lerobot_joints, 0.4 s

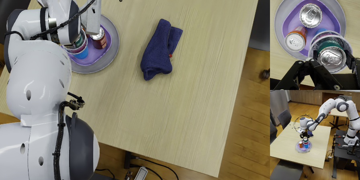R joints 9 32 8 -103 -5 134 -87, 622 194 175, -2 2 -100, -96 -27 1, 58. Camera 260 -123 1222, 22 6 -97, 26 -97 0
{"j1.pos": 9.3, "j2.pos": 32.4, "j3.pos": 8.4, "j4.pos": -102.9, "j5.pos": -5.1, "j6.pos": 133.9, "j7.pos": -86.8, "grip.pos": 65}

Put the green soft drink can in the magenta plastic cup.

{"j1.pos": 9.7, "j2.pos": 31.7, "j3.pos": 8.2, "j4.pos": -103.4, "j5.pos": -6.8, "j6.pos": 134.0, "j7.pos": -84.9, "grip.pos": 20}
